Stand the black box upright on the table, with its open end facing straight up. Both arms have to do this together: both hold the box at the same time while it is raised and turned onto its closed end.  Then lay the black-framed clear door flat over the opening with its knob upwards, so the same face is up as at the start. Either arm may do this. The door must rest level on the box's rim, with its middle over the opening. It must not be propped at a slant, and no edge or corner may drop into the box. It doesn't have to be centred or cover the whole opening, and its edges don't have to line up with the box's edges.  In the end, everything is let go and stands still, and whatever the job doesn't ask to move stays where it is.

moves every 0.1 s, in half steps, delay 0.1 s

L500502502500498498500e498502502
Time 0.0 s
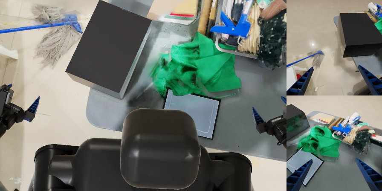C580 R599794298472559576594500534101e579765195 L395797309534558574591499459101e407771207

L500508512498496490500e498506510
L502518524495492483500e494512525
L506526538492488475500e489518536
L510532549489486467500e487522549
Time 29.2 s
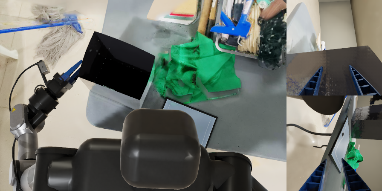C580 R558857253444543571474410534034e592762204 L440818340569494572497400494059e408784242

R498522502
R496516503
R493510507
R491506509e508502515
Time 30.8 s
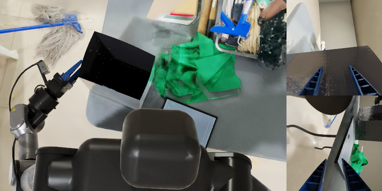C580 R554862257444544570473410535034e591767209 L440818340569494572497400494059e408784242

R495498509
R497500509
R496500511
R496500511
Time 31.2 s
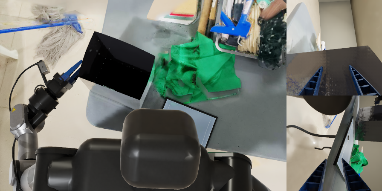C580 R553862258444544570473410535034e591767210 L440818340569494572497400494059e408784242

R497498509
R497498507502500500466
R499498504502500500466
R499498504500500500480
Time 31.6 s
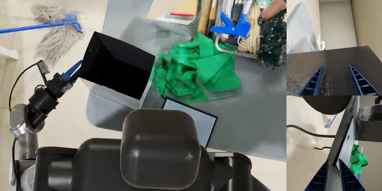C580 R552862259444543571474410534014e591767210 L440818340569494572497400494059e408784242

R502504502500500498487
R502504500500500498488
R502504500500500498488
R502504500
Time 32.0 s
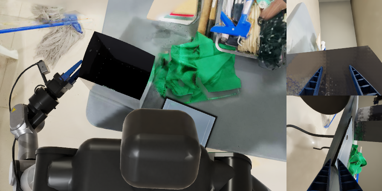C580 R552862260444543571473410534014e591767210 L440818340569494572497400494059e408784242

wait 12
R504490497502500502490
R503478495507500505490
R503476495507500507490
R501476496507500507489
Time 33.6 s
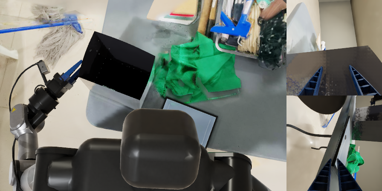C580 R553859259443539572476408531012e591767210 L440818340569494572497400494059e408784242

R499472496511500508490
R499470496512500510490
R497470496512498510492
R498468498512498510493
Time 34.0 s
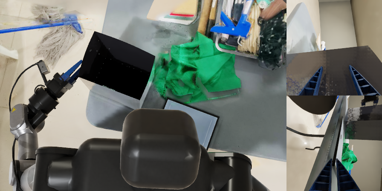C580 R553853259441529575482404523007e590768209 L440818340569494572497400494059e408784242

R498482498507500505494
R498482498505500503495
R498472498507500507495
R498466500509500507500e509496507
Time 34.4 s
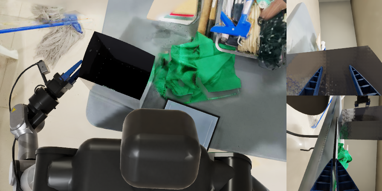C580 R553848259440523576486403518004e590768210 L440818340569494572497400494059e408784242

R498470500507500507497e511494506
R494466499507498509497
R496464501509498509497
R496468499509498507497
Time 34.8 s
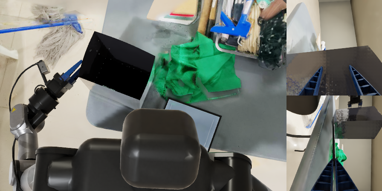C580 R554842259439517577489401513004e591767210 L440818340569494572497400494059e408784242

R498482498505500503497
R498490500
R498494500
R498494502
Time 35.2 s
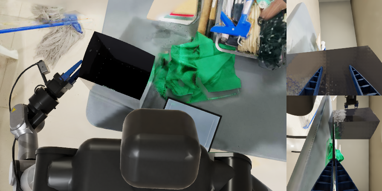C580 R553841258439516577490401512004e592767210 L440818340569494572497400494059e408784242

R498494502
R498494502
R498494502
R498496500
hold
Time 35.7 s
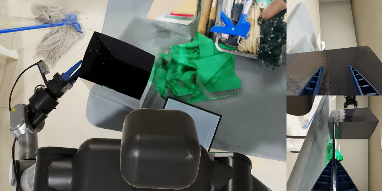C580 R553840258439515578491401511004e592766210 L440818340569494572497400494059e408784242

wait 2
R501496506e503500504
R505484519504496501497e514494514
R508468537509492503497e528488526
R511452557511492504497e540478538
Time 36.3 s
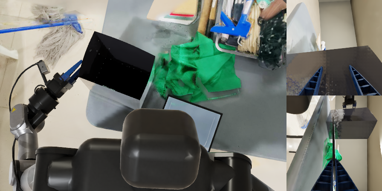C580 R554837262437512577492401508004e595764213 L440818340569494572497400494059e408784242

R513436569511490506497e552466547
R511422571511488506497e557454556
R512410575511488506497e558442562
R507404570509488507497e556432564
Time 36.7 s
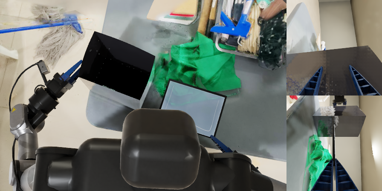C580 R557821277432503573496400500004e606755223 L440818340569494572497400494059e408784242

R506398568507490505497e550420563
R505396560503492504497e543410558
R506394554e536404551
R505400546498498502497e525404543
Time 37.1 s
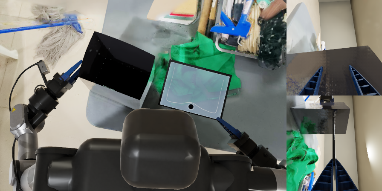C580 R559800290429499570499400497004e615738234 L440818340569494572497400494059e408784242

R504406540498502502497e515408534
R503416532496504501497e508414523
R502426526496504501497e502422516
R501440520498506500497e500436510
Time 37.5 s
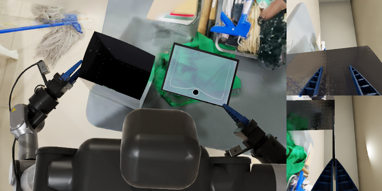C580 R560782297431499572500400499004e617721239 L440818340569494572497400494059e408784242

R500456514e497454505
R499474506498502500497e498472502
R500492502e498488500
hold
